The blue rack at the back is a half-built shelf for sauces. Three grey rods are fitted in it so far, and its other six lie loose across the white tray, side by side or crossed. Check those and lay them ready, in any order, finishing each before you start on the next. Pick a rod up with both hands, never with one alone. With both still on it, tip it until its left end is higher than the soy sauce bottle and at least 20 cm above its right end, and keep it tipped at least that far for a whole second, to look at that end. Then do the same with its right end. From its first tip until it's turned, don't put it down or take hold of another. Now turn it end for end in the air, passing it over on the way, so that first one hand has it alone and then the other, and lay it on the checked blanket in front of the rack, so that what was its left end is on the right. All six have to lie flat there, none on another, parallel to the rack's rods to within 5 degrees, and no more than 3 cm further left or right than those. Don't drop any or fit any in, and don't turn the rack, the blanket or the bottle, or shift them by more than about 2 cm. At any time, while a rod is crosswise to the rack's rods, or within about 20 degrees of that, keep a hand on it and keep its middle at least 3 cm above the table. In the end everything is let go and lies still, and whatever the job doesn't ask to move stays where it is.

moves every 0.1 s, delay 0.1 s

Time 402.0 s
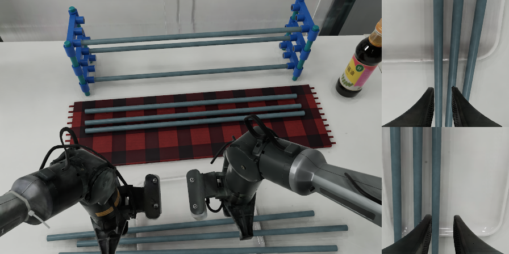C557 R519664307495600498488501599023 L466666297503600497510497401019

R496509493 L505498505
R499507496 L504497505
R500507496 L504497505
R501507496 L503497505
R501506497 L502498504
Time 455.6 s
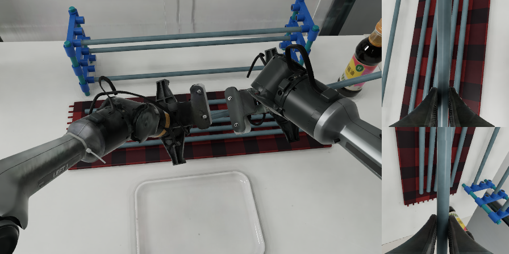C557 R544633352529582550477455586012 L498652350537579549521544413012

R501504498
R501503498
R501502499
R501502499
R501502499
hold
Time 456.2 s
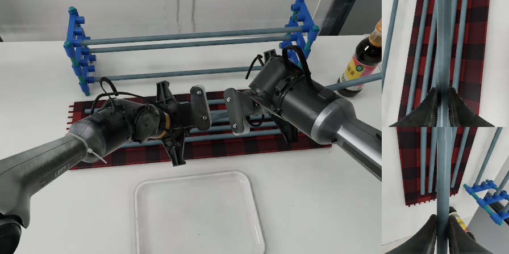C557 R544633352529582550477456587012 L498653350537579549521544413012

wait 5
R501501500500500500521
R500500499500500500521
R497492494504499500526
R496482490507498500512 L498500501
R500470485509499504505 L497494495497496498490
R505460483510500507500 L498488488494493495490
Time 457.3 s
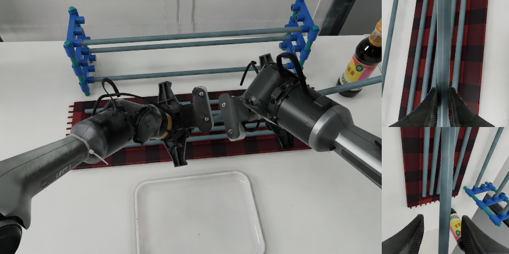C557 R541632349528581552476454585041 L499653349537579549521544413012

R508458480510507517500 L498482479490490492490
R508461478509513525500 L499478471487488490490
R506470480507519531500 L498482469487488490490
R504477484506522533500 L498485470487489490490
R501483489505523533500 L498489473487490491490
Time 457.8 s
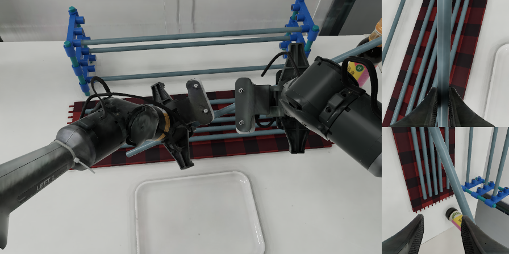C557 R542619341515581557497442582041 L500646344540579547535534413012

R499485492505524533500 L499491474488491492490
R497486495504525533500 L499492475488491492490
R497486496504525533500 L499493475489491492490
R496487498503525533500 L498493476489491492490
R495487499502526532500 L499494476489491493490
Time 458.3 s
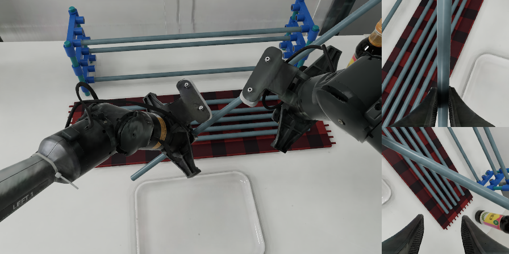C557 R539614337496582557552453571041 L500641335544579543551518416012

R493487500501526532500 L499494476489491493490
R493487500501526532500 L499495475489492492490
R492486501500526532500 L498496475489492492490
R491487501500527532500 L499496474488491492490
R488488501499527532500 L499496473488490491490
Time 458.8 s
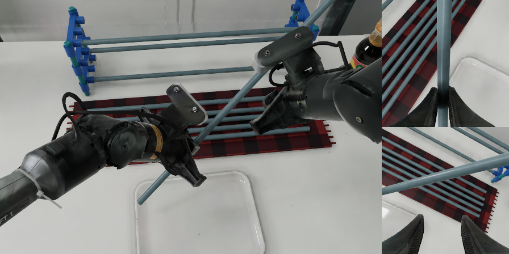C557 R535612336483580557587485547041 L501638327547579540562502421012

R486488501498527532500 L499496472487490491490
R481489499498526532500 L499497470486489490490
R476491497497525531500 L500496468485488489490
R469493493498522528500 L500498465484486487490
R465495490498518524500 L500498463483485486490
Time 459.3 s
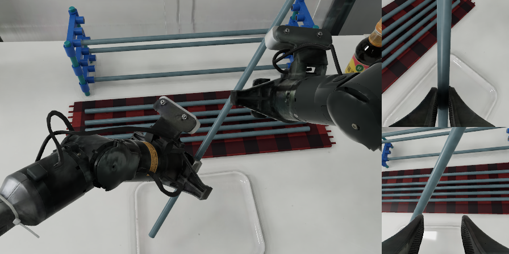C557 R526610335472576559596527511041 L502636316552578535572482433012

R471496491501511516500 L500499470486487488490
R478496493503506509500 L500498478490490491490
R489497498504503504500 L500498488495494494490
R498497502503502501500 L499498494497497497490
R503497504503501500500 L499498497
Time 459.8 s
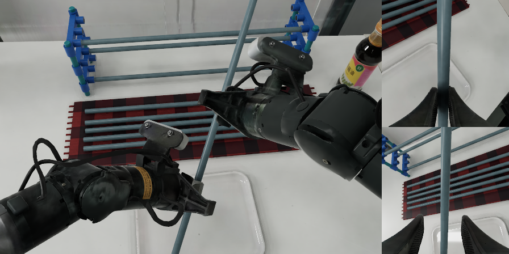C557 R514610330466572561590544497041 L503636307557575532577464448012

R504497504 L499499497
R504497504 L499499498
R504497504 L499499498
R504498504 L499499498
R503498503 L499500498
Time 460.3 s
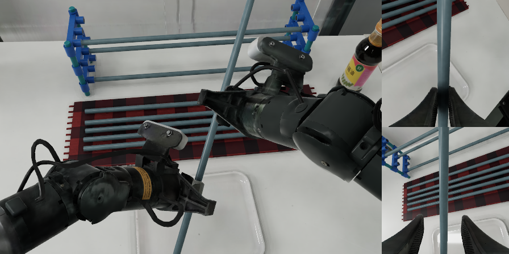C557 R515610330467571562590544498041 L503636307558575533577463449012

R503498502 L499501499
R502498501 L499501499
R501498500
hold
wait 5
R496507507
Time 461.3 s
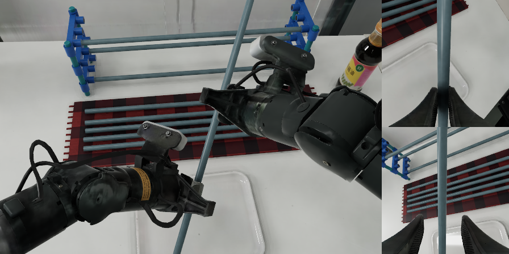C557 R515609331467570563590544498041 L503636306558575532577462449012

R492514514
R491519518500500500493
R490524519499500499493
R493520514499500499490
R495515510499500499493
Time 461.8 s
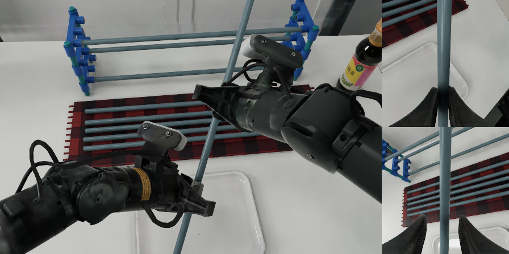C557 R513612335466569564589545499035 L503636306558575532577462449012

R497510506499500499490
R498508504498501499493
R499507503
R499506502
R499505502
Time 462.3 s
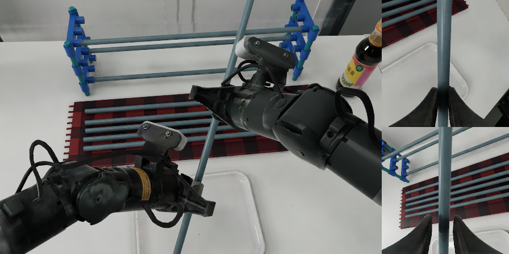C557 R512615337467570564590544499023 L503636306558575532577462449012

R499505502
R499504502499501500477
R500501501499500501477
R500500500500500501489
R500500500500500501489
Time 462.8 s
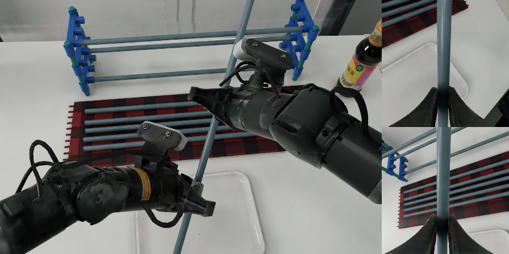C557 R512616337467570563590543498012 L503636306558575532577462449012

R500500501500500501489
L500500500500500500521
L500500500500500500521
L493492496500500500524
R497499499 L487485493500500500511
R496497500501494495490 L482485493500500501505
R495496501501489490490 L480490495
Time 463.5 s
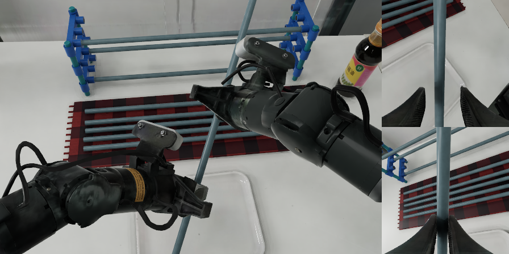C557 R512616338467570563590544497012 L502633305559574532577462448039

R493495504502481483490 L474495497501500503500
R493496505503476478490 L468497497501501505500
R493502506503472475490 L464501497502503508500
R493506506503471474490 L463503496503504509500
R493513506502470474490 L461507496504505511500
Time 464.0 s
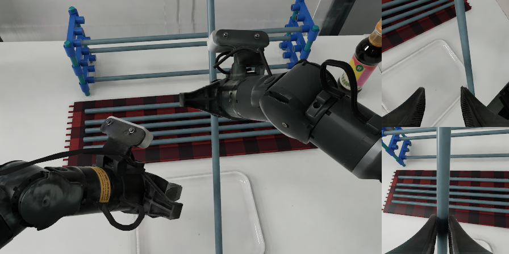C557 R508615340467575557594520527012 L490628303556576534578465448040

R493516506502470474490 L459510497505505513500
R493522506502469474490 L457513497505506516500
R493526507502469475490 L455516497505507517500
R492531507502469475490 L454519496504508519500
R492534508501469476490 L453521496504509520500
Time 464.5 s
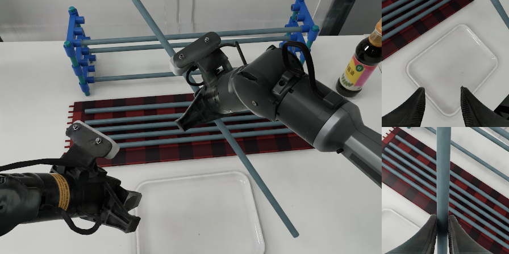C557 R505624344472583548574487565012 L473631301545582535579482441040

R491540507500469476490 L451522495502510522500
R490544507500468477490 L450524494501510523500
R489551507499467477490 L449526493500511524494
R489556507498467477490 L448527492498511525494
R488563508496467479490 L450529493497512525491
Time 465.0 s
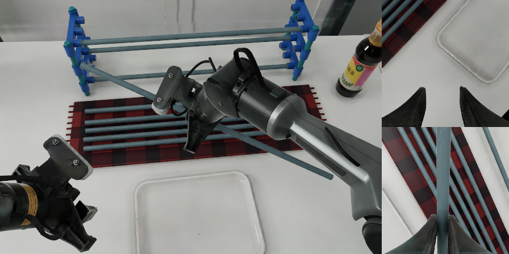C557 R502644347482591537532470590012 L454639299524591533573505432036

R488568509494468481490 L453530494495512525494
R490563507491475486490 L469530499495511520500
R492557504487482490490 L484530504495508515500
R495541500490491495490 L493521505496505509500
R499530498494496498490 L498513504498503505500
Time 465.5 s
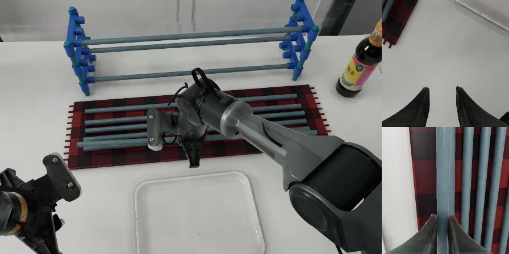C557 R498671350491597521491478597012 L440649297503596527559519422030

R501517497 L499507502499501503500
R500511498 L499505501
R501506498 L499505501
R501504497 L499505501
R502503496 L500504500
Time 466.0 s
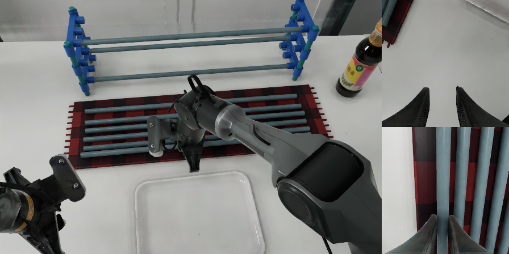C557 R497678350492598519488480597012 L440651298501597526558520421030

R501502496 L500503500
R501502496
R502501496
R502501497
R501500498
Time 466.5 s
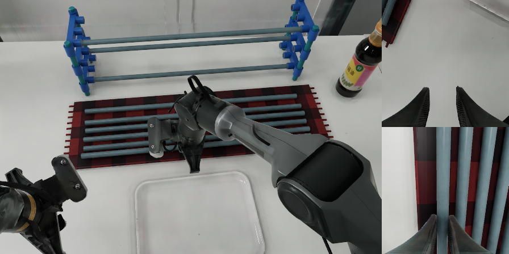C557 R498678350492598518488481597012 L440652298501597525558520421030

hold
hold
R500499499499500499514
R500499499499500499511
R500494498500500500510
R500488499
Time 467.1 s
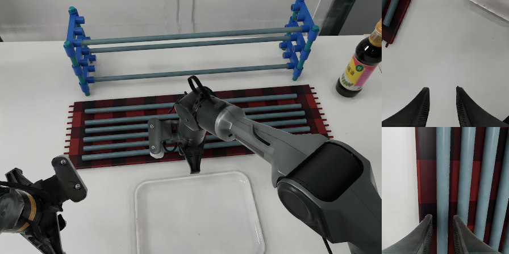C557 R498678350492598517488482598022 L440652298501597525558520421030

R505473500501501501500
R512459499501502501500
R528447497501505501506
R542443496502508502506
R554448490501510502505
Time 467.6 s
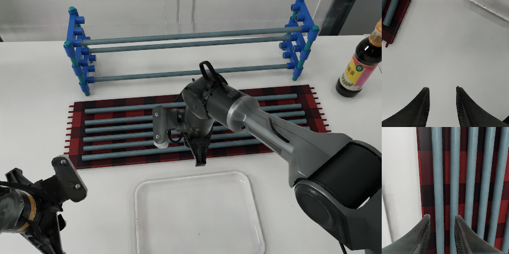C557 R503666349491598519493481598027 L440652298500597525558520421030

R560455486501511502500
R563463479500512502500
R563468475500512502500
R563475468500513502500
R562480464500513502500
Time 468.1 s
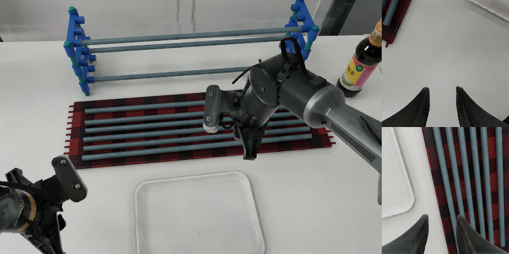C557 R528648343492598521511480597030 L440652298501597525558520421030

R560487458501514502506
R558491456501514502506
R554498452502515502500
R550502451502515503500
R545510447503516503500
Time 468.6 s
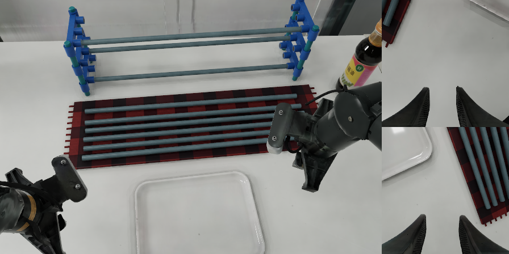C557 R554644325494598521532482593036 L440652298500597525558520421030

R541515445503516503500
R531517452503514502500
R524517460502512501500
R515513474502508501500
R510510482502506501500
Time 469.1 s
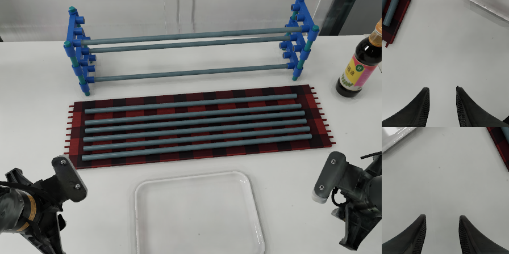C557 R569650304496597523550483585036 L440652298500597525558520421030

R505505492503503501500
R503501498503502500500
R501500502
R501499502
R501500502
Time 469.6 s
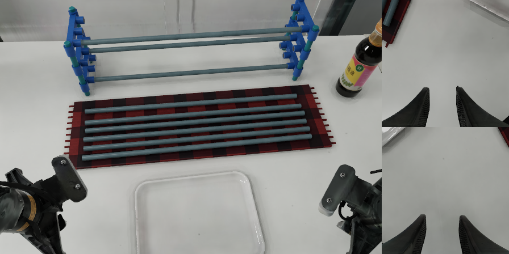C557 R571652300496597524554482582036 L440652298500597525558520421030

R501500502
hold
hold
hold
hold
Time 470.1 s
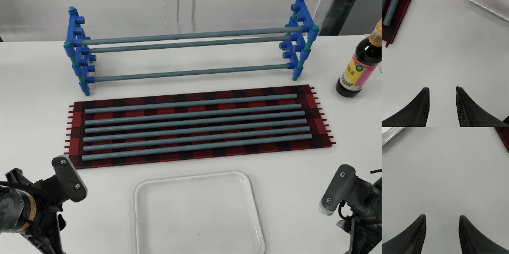C557 R571652301496597525554481582036 L440652298500597525558520421030

hold
hold
hold
hold
hold
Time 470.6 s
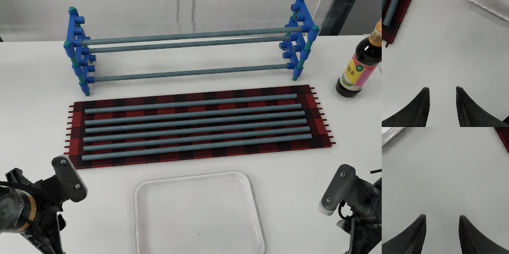C557 R571652301496597525555481582036 L440652298500597525558520421030

hold
hold
hold
hold
hold
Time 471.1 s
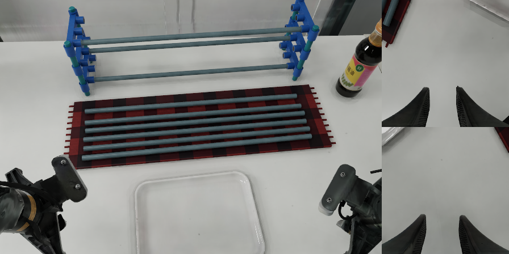C557 R571652301496597525555481582036 L440652298500597525558520421030

hold
hold
hold
hold
hold
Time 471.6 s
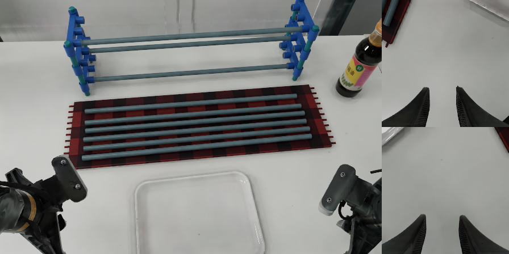C557 R571652301496597525555481582036 L440652298500597525558520421030

done
